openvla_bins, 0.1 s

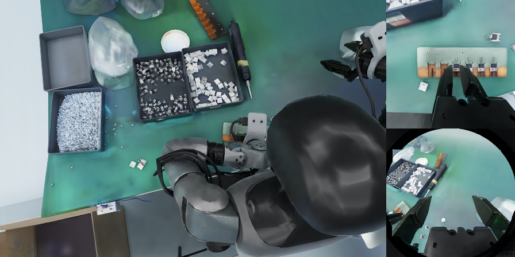R 362 -186 621, -50 -46 73, 81 -54 21, 82. L 169 25 757, 8 -25 96, 99 10 -6, 14. Camera 756, 0 -27 -96

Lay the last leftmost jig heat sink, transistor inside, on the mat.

128 128 128 128 128 128 255 129 128 126 128 128 128 34
